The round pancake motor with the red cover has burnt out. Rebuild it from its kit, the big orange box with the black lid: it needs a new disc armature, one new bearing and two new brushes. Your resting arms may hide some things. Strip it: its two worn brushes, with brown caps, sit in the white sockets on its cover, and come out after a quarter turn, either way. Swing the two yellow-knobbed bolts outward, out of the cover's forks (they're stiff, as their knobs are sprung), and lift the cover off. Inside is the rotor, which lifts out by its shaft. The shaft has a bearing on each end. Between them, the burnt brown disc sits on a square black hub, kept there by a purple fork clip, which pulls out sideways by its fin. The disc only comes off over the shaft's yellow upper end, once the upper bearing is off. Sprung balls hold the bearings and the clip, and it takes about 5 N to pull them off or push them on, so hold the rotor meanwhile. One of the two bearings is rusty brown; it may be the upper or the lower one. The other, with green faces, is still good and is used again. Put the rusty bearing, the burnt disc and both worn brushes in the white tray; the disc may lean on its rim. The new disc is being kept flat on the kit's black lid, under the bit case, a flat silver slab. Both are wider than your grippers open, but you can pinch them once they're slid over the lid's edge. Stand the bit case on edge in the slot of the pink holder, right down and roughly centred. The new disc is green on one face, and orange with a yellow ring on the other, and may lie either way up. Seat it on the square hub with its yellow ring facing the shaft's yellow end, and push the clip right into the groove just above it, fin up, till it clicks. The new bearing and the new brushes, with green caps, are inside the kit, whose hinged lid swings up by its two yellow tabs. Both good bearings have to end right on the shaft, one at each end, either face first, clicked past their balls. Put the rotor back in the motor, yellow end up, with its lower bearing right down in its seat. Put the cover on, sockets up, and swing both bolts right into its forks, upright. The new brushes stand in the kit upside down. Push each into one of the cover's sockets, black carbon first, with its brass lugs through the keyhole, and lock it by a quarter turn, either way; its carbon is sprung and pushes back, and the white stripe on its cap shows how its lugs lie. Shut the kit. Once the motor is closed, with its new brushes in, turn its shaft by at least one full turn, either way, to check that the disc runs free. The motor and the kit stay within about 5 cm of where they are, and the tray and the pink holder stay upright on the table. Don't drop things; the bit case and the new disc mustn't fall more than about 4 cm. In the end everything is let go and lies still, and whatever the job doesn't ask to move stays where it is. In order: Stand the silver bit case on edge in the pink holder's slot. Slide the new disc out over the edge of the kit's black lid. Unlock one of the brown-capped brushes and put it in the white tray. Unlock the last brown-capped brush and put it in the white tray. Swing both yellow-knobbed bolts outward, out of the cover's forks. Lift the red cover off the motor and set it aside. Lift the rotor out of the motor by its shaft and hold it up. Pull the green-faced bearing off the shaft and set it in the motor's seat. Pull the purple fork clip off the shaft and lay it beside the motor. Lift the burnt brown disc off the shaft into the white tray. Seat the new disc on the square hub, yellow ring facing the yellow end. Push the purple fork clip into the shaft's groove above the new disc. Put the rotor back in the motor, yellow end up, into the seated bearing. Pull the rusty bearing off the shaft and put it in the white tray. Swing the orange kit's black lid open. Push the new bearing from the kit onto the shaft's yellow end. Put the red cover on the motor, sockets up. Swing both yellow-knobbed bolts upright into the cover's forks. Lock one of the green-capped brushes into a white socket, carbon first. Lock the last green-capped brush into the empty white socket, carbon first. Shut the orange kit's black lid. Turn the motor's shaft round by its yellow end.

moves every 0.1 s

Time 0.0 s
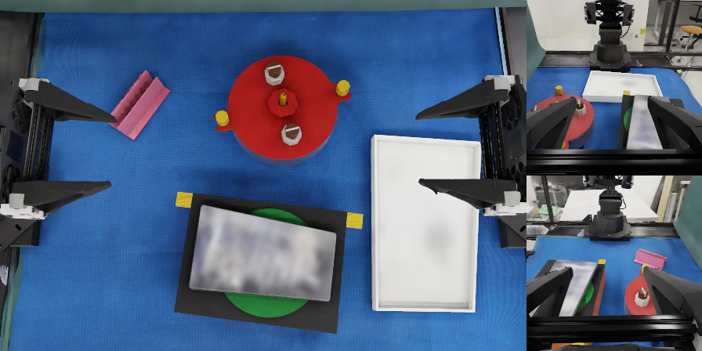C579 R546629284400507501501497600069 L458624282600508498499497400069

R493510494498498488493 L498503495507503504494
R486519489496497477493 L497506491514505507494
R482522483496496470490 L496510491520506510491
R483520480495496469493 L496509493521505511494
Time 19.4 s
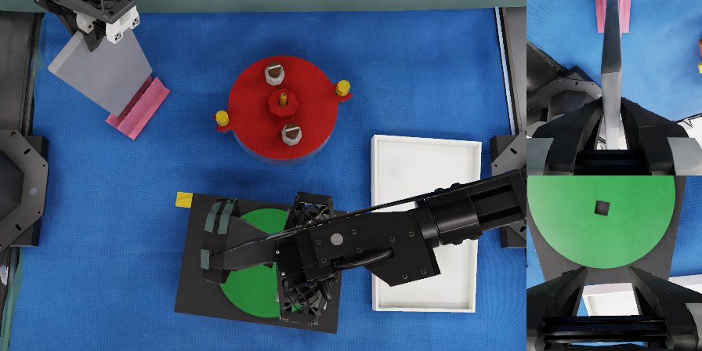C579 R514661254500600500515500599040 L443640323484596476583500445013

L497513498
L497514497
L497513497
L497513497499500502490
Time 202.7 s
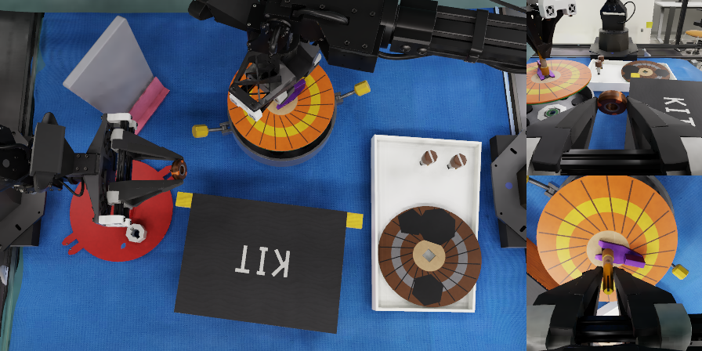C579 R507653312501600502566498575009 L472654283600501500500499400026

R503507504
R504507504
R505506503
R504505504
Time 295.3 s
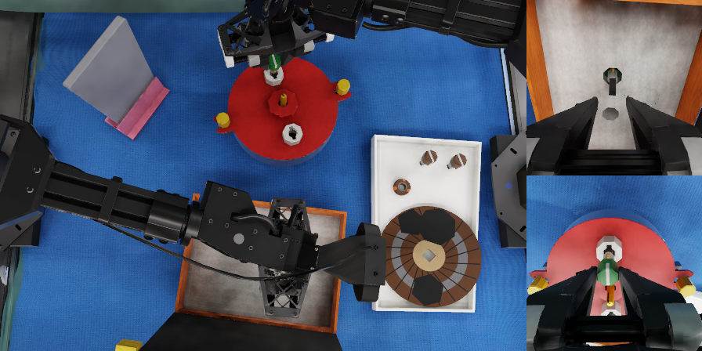C579 R504662326497600501596502527019 L506676254499600500493500400027

R502520499498500497490
R502521499499500497490
R502520499499500497490
R502520499
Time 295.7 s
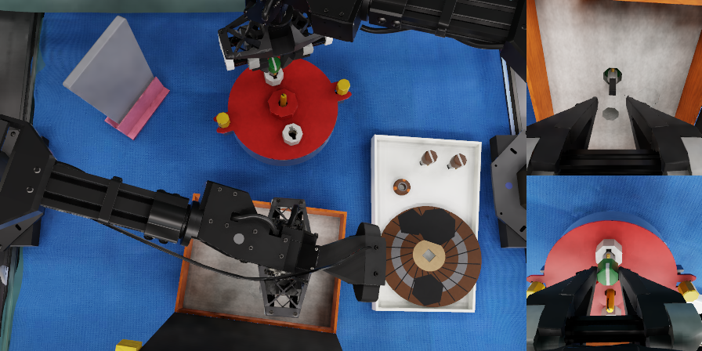C579 R504664326498600501596502527019 L506676254499600500493500400027

R502520499
R502520499
R502517499
R502515498
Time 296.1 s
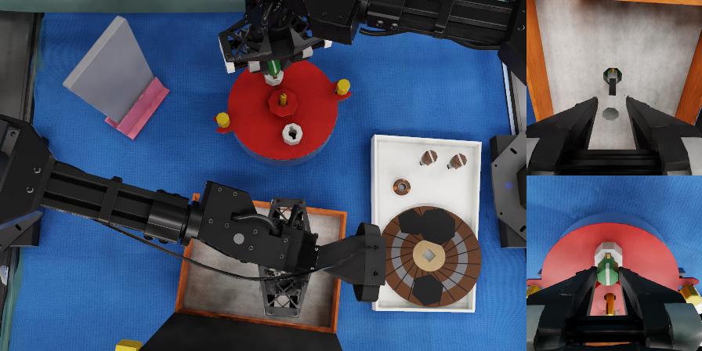C579 R504666326498600501596502527019 L506676254499600500493500400027

R502514499
R502514499
R502513499
R502513498
R502509499
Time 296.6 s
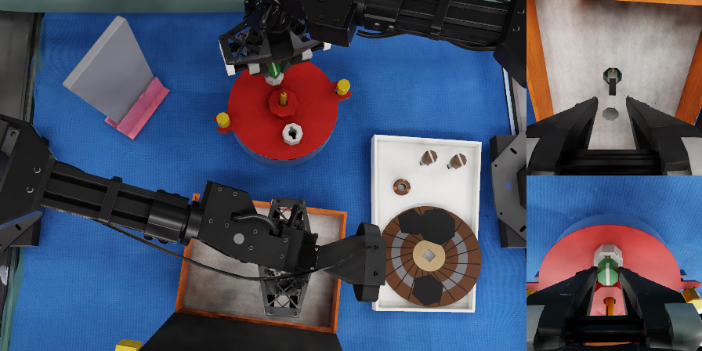C579 R504668326499600500596501527019 L506676254499600500493500400027

R501507499
R501504499
R500500500500500500490
R500500500
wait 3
R499501500499499499490
R500501501500477499490
R500501501500455500490
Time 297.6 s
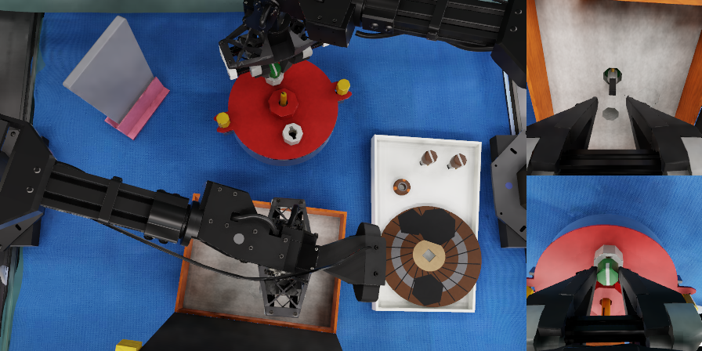C579 R504668326499600500590501544019 L506676254499600500493500400027

R500501501500442500490
R500502500500441500490
R500501501500440500490
R500501501501440500490
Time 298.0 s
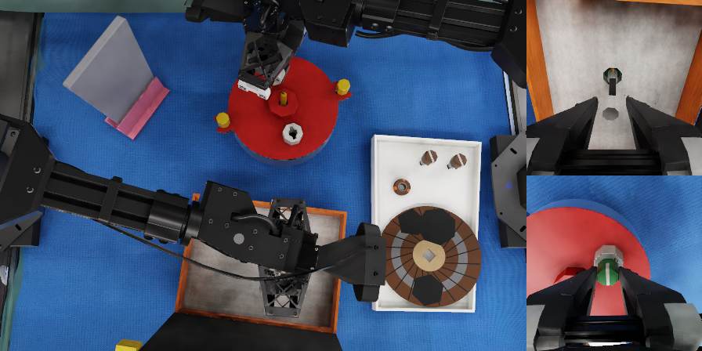C579 R505668327499600500533500594019 L506676254499600500493500400027

R500501502501441500490
R500501502501441500490
R500501502500463500490
R500501502500485500490
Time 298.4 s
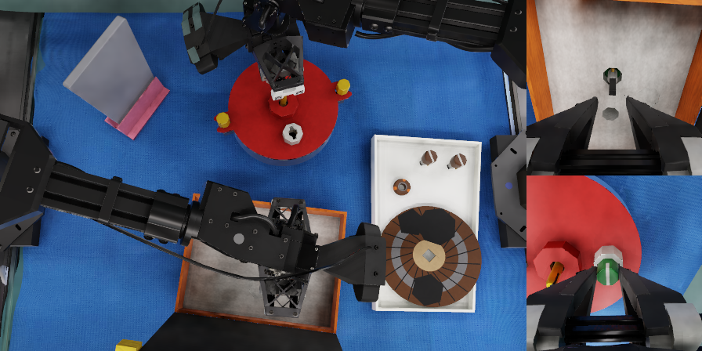C579 R505668329499600501474499597019 L506676254499600500493500400027

R500501502500497500514
R500501501500499500513
R500501501500499500511
R499498500
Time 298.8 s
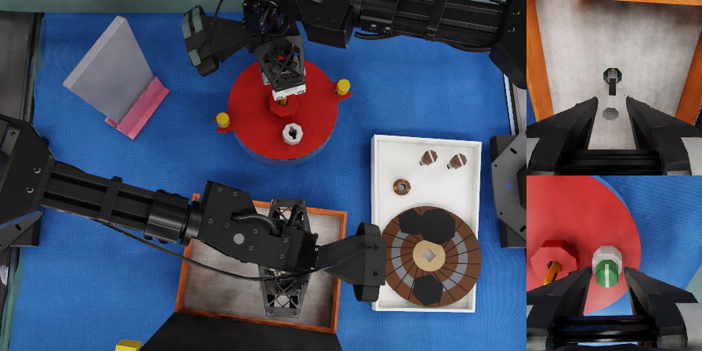C579 R505669329499600501473499596031 L506676254499600500493500400027

R499498501
hold
hold
R499486500
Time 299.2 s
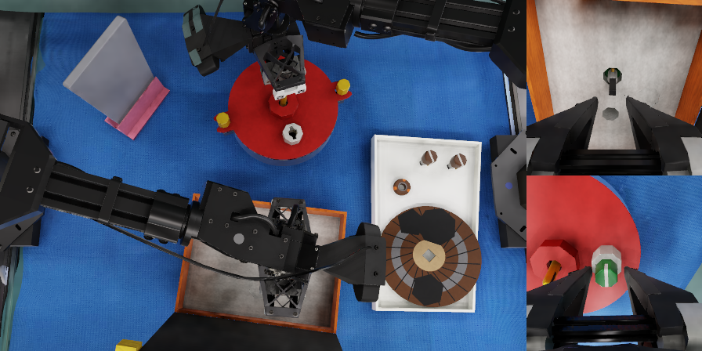C579 R506669329500600501473499596031 L506676254499600500493500400027

R498474500500500502500
R497469500500500502500
R498467500500500501500
R499474500
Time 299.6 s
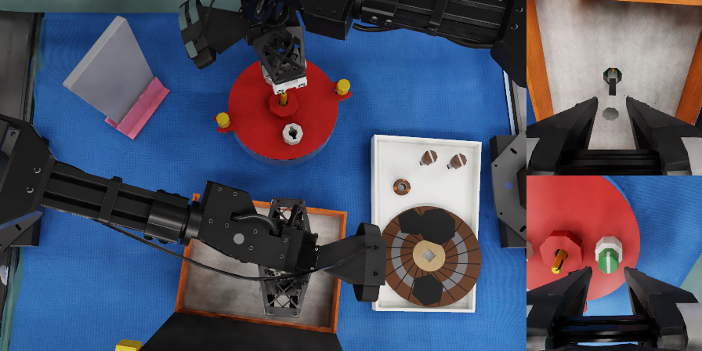C579 R506663329502600499473501596031 L506676254499600500493500400027

R498481500
R498486501501500503500
R497487500501500503500
R498489501501500503500
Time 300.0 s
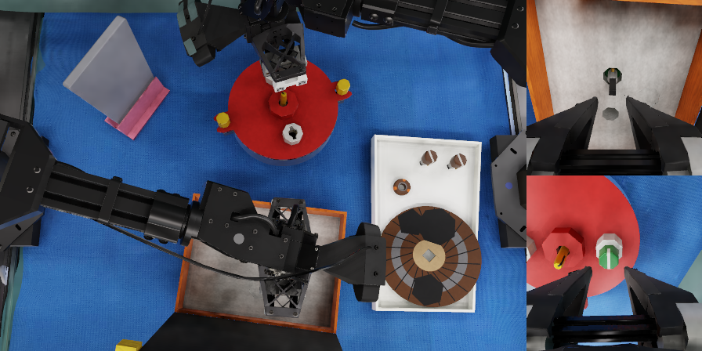C579 R506662329502600499473501596031 L506676254499600500493500400027

R497488500501500503500
R498491500
R499494500
R499497499
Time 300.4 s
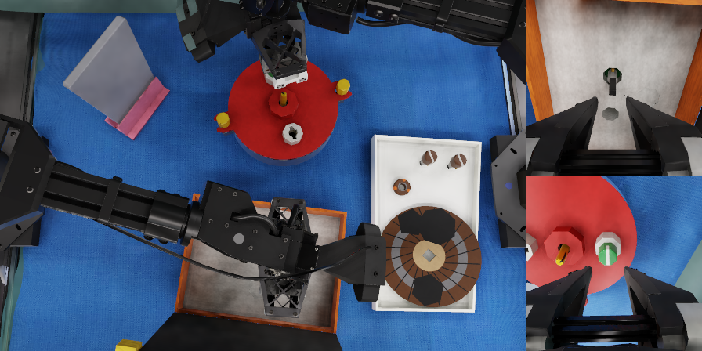C579 R505660329500600500473500596031 L506676254499600500493500400027

R499498500
hold
hold
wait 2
R496502493503503510500
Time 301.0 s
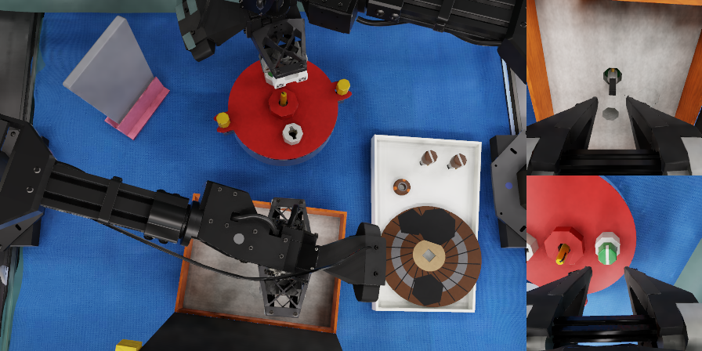C579 R505659329498600501473499596031 L506676254499600500493500400027

R491501485506507521500
R490502479507508528500
R490502474506507529500
R495505473505506528500
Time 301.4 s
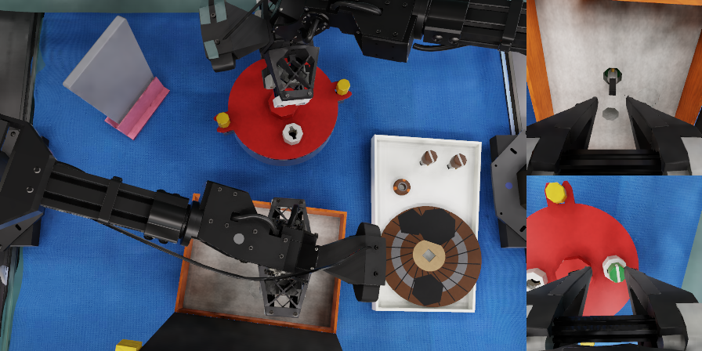C579 R502659323466593511486484598031 L506676254499600500493500400027

R499507475505506527500
R504505476504506528500
R508505475503504528500
R513503476501502528500
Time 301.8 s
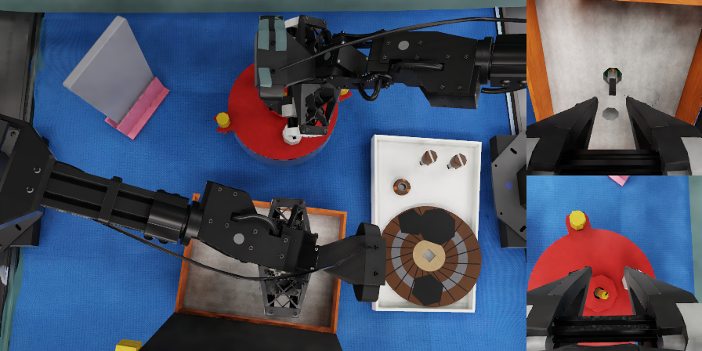C579 R503658315436575518501477597031 L506676254499600500493500400027

R516502477500500527500
R520500478497499527500
R523499477495498527500
R525497475495495527500
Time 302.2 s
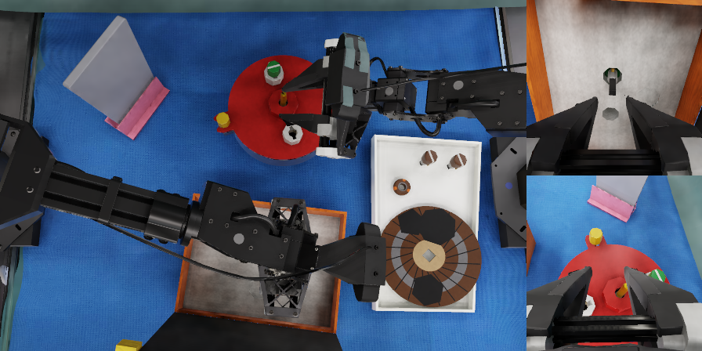C579 R510655308413547517509482598031 L506676254499600500493500400027

R527496476494494526500
R529496477492493525500
R531497479491493523500
R534494481491493523500
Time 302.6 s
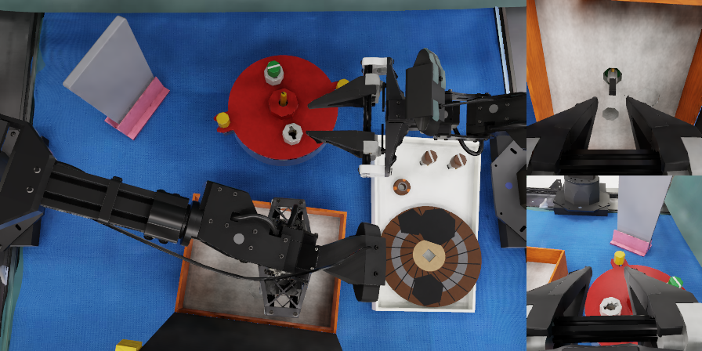C579 R518650300402516506505492600031 L506676254499600500493500400027

R535492481491493523500
R524499488493496514500
R513509494496498504500
R506516498497499497500
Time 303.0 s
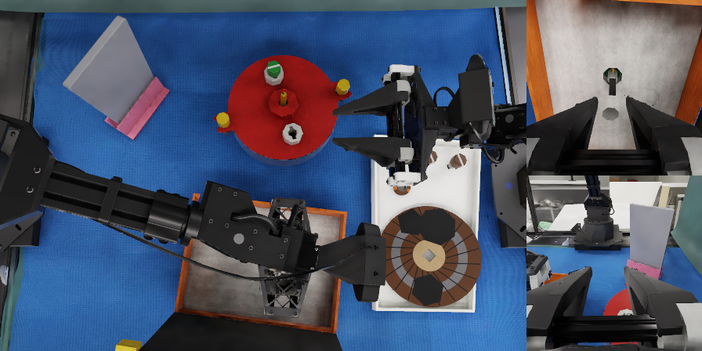C579 R524645296400496501501498600031 L506676254499600500493500400027

R504517499498500495500
R504517499498500495500
R504517499498500495500
R503513499498500497500
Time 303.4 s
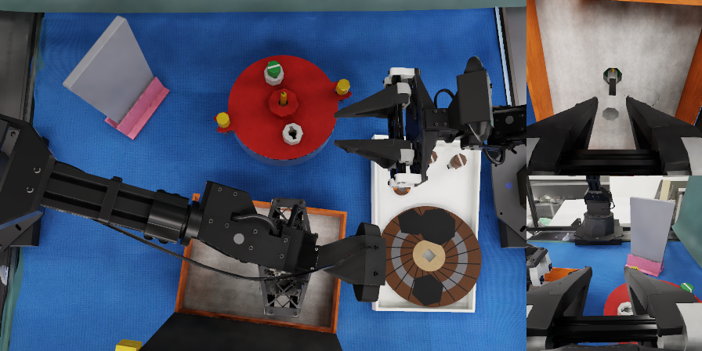C579 R525648296400499501501499600031 L506676254499600500493500400027

R501508500
R501504500
hold
hold
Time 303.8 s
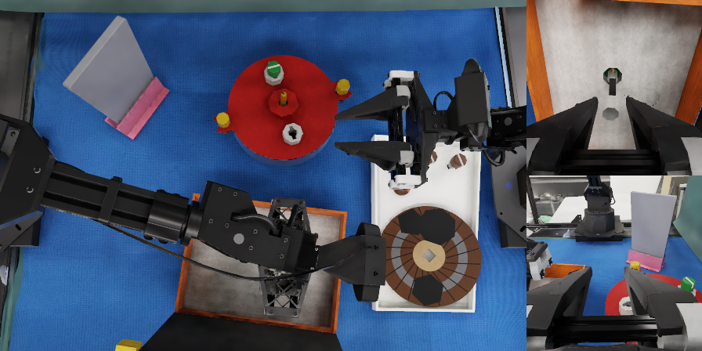C579 R525650296400500501501500600031 L506676254499600500493500400027

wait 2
L499506500
L500511500500502500500
L499510500
L497514501
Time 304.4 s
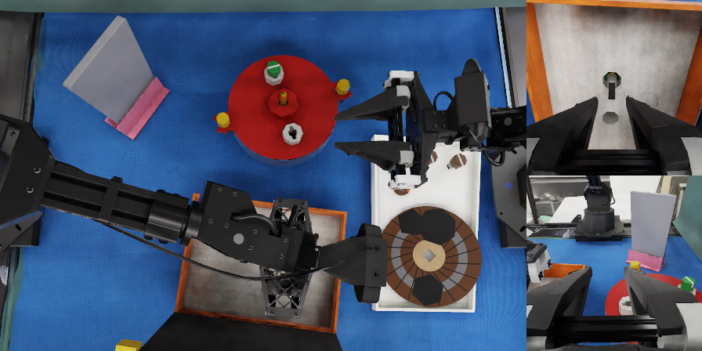C579 R525650296400500501501500600031 L507677254501600500492500400027

L496517501
L496518501500502502500
L496515502500502503500
L496515501501502503500
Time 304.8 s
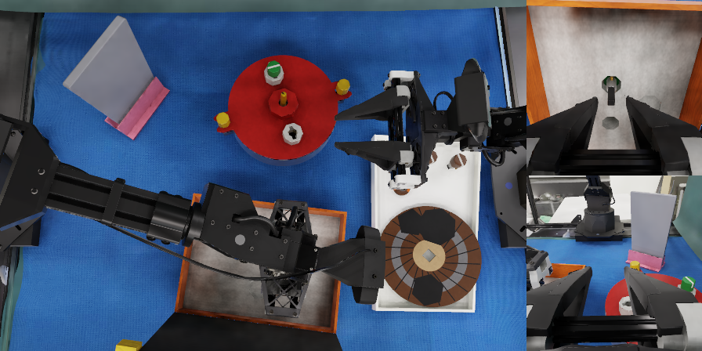C579 R525650296400500501501500600031 L507679254501600500491500400027

L496516502
L496516501
L496516501500502502500
L496514501
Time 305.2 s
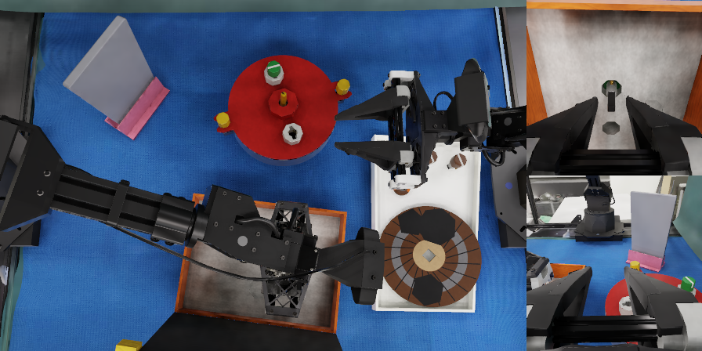C579 R525650296400500501501500600031 L507682254501600500490500401027

L495512501
L495510501
L495509501
L496508502
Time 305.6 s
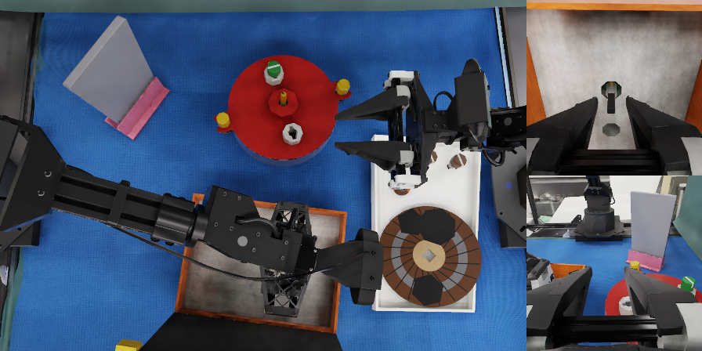C579 R525650296400500501501500600031 L507682254501600500489500401027

L496508501
L497506501
L498504501
L498503501
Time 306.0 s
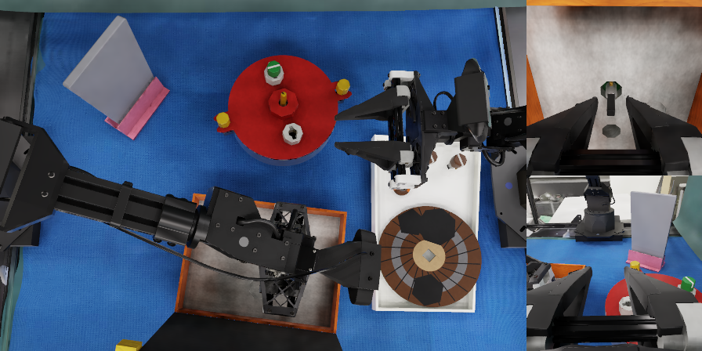C579 R525650296400500501501500600031 L506684254499600500489500401027

L499502501
hold
hold
hold
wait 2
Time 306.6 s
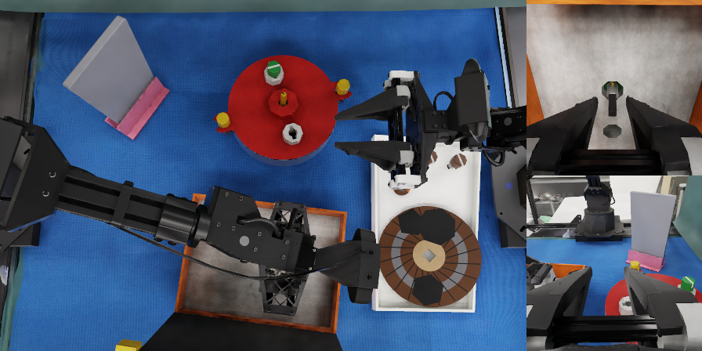C579 R525650296400500501501500600031 L506684254499600500489500401027

L501499500500500500473
L500499500500499500473
L500499500500500500486
L501499499500500499494
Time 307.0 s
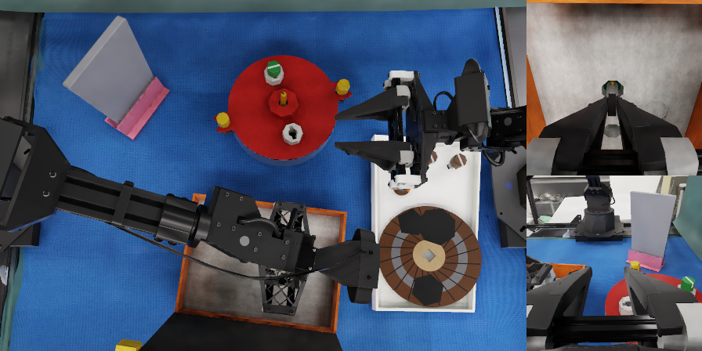C579 R525650296400500501501500600031 L505685254499600500489500401006

L500499499500500499494
L501499499500500499494
hold
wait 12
L501489499
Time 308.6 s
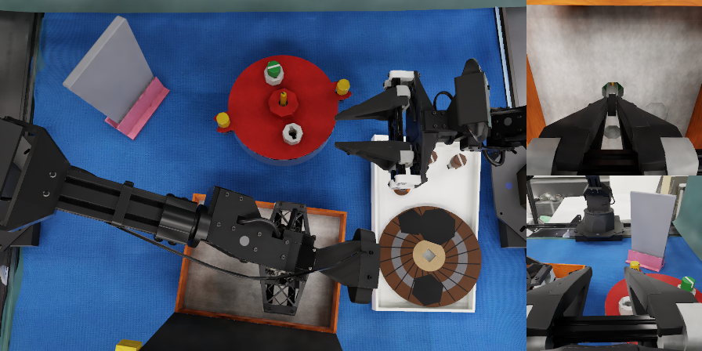C579 R525650296400500501501500600031 L506685254499600500489500401006

L503477499500500498494
L504474498
L505471499
L504469501499500496494
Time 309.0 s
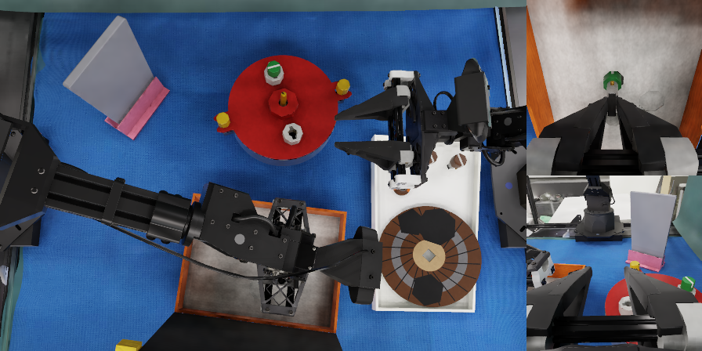C579 R525650296400500501501500600031 L505679255499600501489501401006

L501466502499500495494
L501468510497499483494
L499473517496499473494
L497479523495499468494
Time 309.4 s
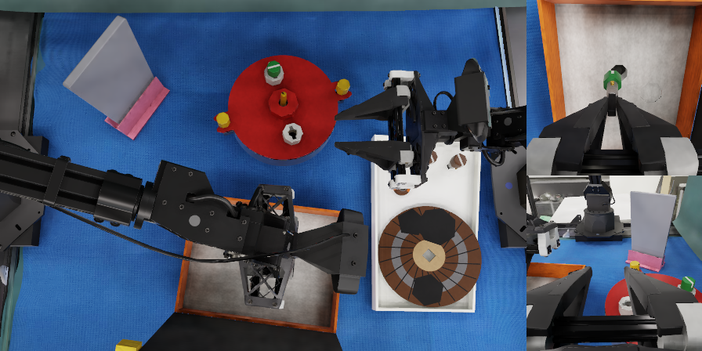C579 R525650296400500501501500600031 L504668258521598497490499401006

L495483524496499467494
L494487524496499467494
L494487522496499467494
L493487522497499468494
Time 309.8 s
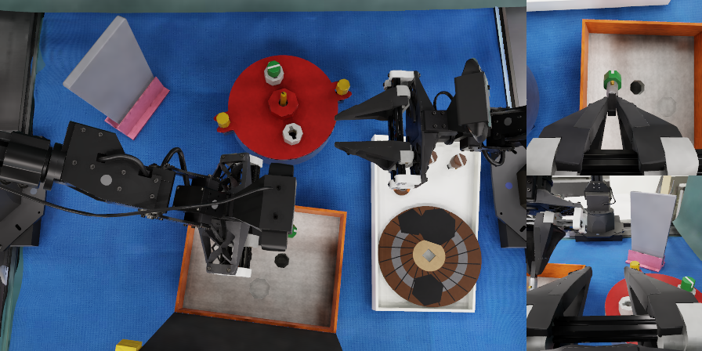C579 R525650296400500501501500600031 L502662266558581492491498400006

L492488522498498469494
R489498491 L490488521498497470494
R478497484 L489488520498497470494
R470497475 L487489520499497470494
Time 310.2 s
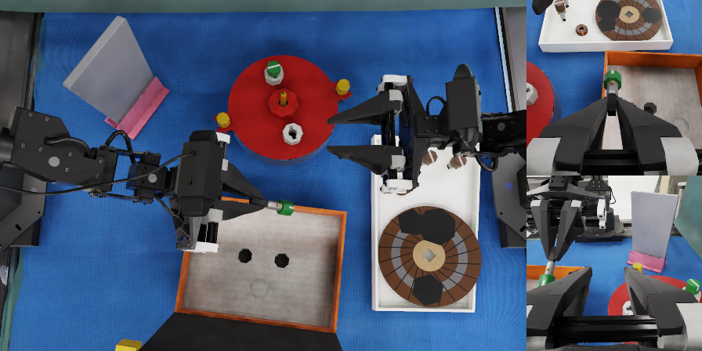C579 R521650293400501502502501600031 L498656273585553492492497400006

R469497474 L487489520500496471494
R470498476 L486490519500495473494
R471500476 L486493519500495474494
R481499484 L484490519500495474494
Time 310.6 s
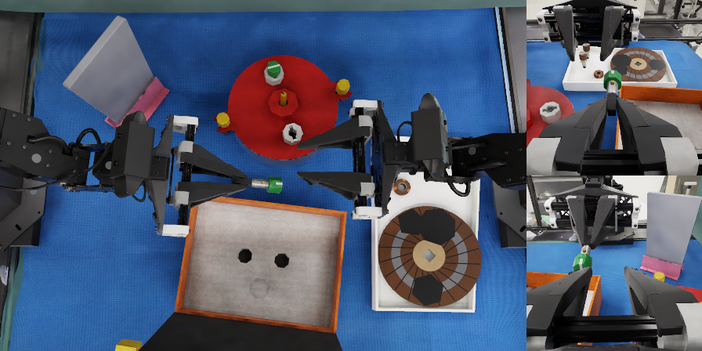C579 R512650285400501501501500600031 L493649279598519496496498400006

R490497491 L482489519501495474494
R495497497 L488496513501496485494
R496496499 L495506507501498495494
R497497499 L499512502
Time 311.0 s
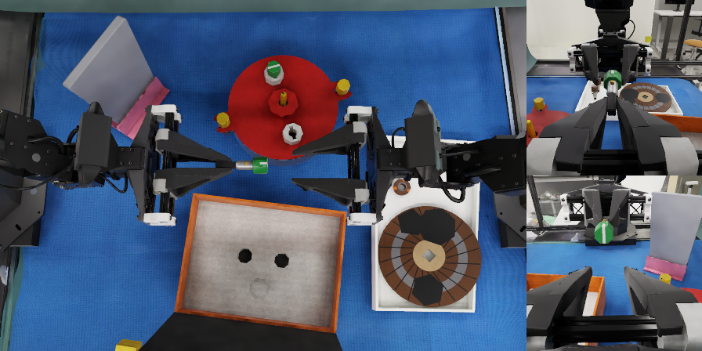C579 R511650284400501502502501600031 L489644282600498499499498400006

R497497499 L500514501501499503494
R498497499 L501515502501499504494
R498498500 L501514502501499504494
L501511502
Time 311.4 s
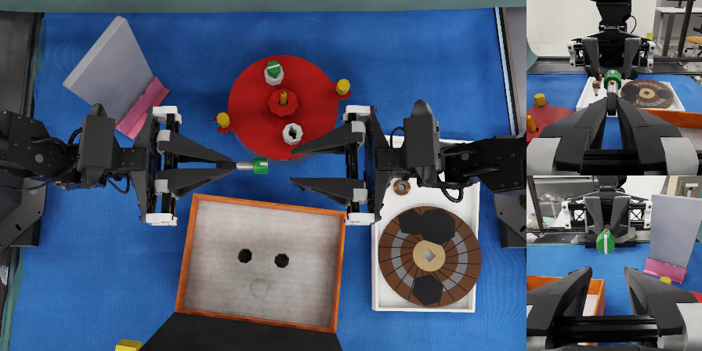C579 R510650284400500502502500600031 L489646283600500499499499400006

L500508500
L500504501
hold
hold
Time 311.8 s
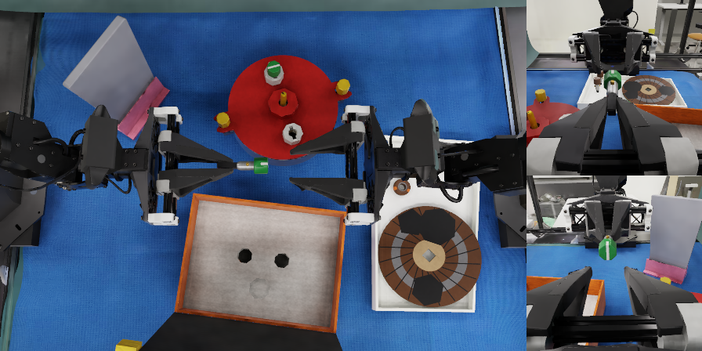C579 R510650284400500502502500600031 L489648283600501500500499400006

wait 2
R493499499
R486500500
R488499500
R489500499
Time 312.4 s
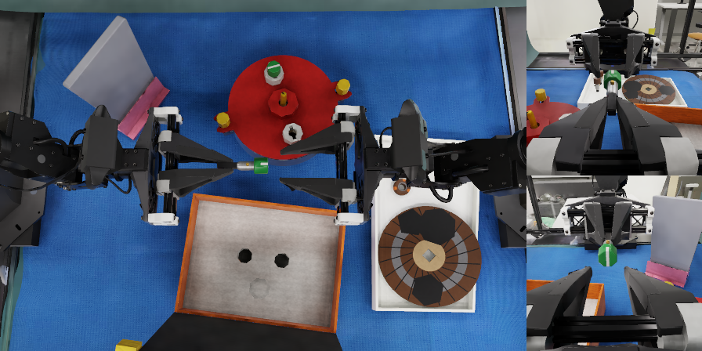C579 R507650284400500502502500600031 L489648283600501500500499400006

R488498499500500499500
R488500500
R492499500
R493498499
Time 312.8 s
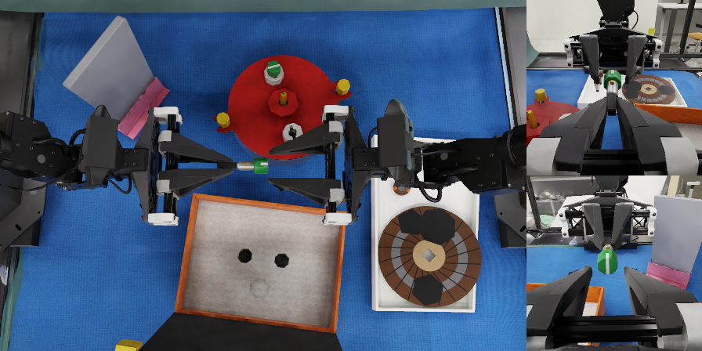C579 R503650284400501502502500600031 L489648283600501500500499400006

R493499499
R492499499
R492498500
R492499499
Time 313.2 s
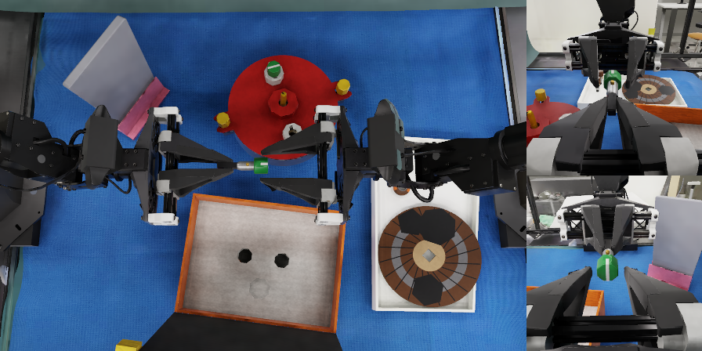C579 R500650284400502502502500600031 L489648283600501500500499400006

R495498499
R497498500
R499498499
hold
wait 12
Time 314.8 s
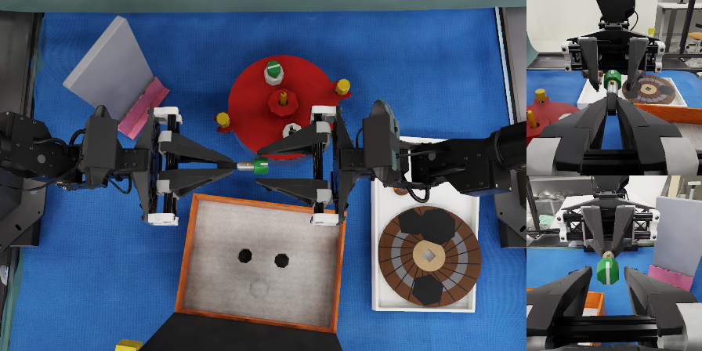C579 R499649284400502501501500600031 L489648283600501500500499400006

R500499500500500500468
R500499500499500501468
R500499500499500500481
R500499500500500500481
R500499500500500500481
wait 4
L500500500500500500522
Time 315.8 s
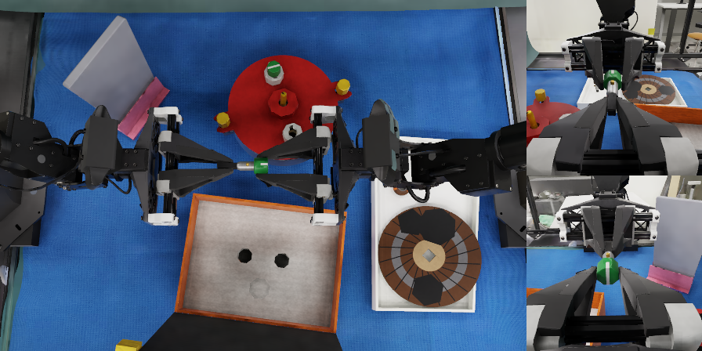C579 R499649284400502502502500600019 L489648283600501500500499400008

L500500499500500500522
L500500500500500500516
hold
hold
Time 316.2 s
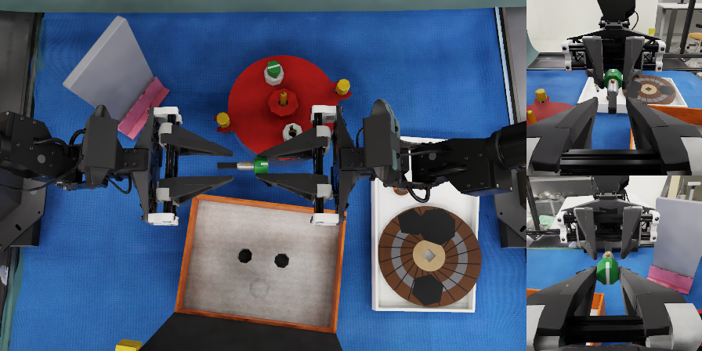C579 R500649284400502502502500600019 L489648283600501500500499400027

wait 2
L489498500500500499500
L478496500
L473494494
L474495487501499500500
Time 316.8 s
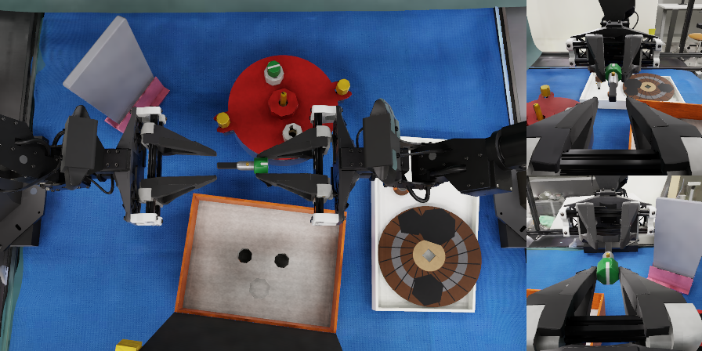C579 R499649284400501502502501600019 L483647282600501501501499400027

R510503505492502491490 L477496475503499502500
R519506509484503481490 L479498468504498504500
R521506514480506476490 L481497464503498505500
R518509519480508474490 L482496464502498506500
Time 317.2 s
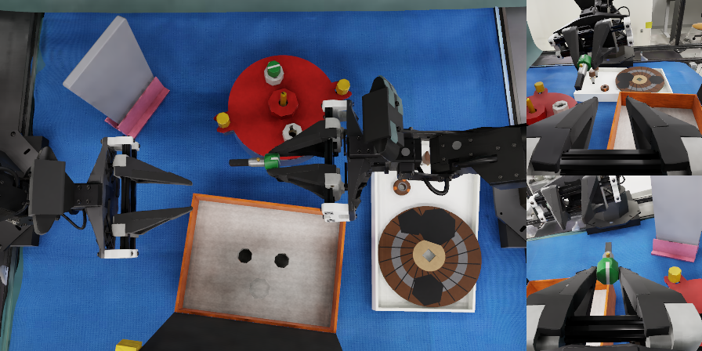C579 R504649285403522503507520598019 L475645271600505503503506400027

R511510521482510473490 L482495465501498507500
R504506521483511474490 L482495466501498508500
R500506521484513473490 L483492464501498508500
R499506521485513473490 L482490463500499509500
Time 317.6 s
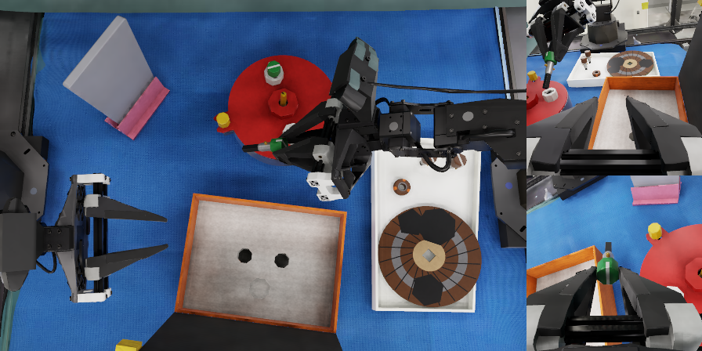C579 R506651291416554507530535589019 L468644259599515506504512401027

R500502520485515473490 L479489462500499510500
R501502519485516472490 L477487460500499511500
R505503516487517472490 L472486456502499514500
R508503514488518472490 L469484452502499516500
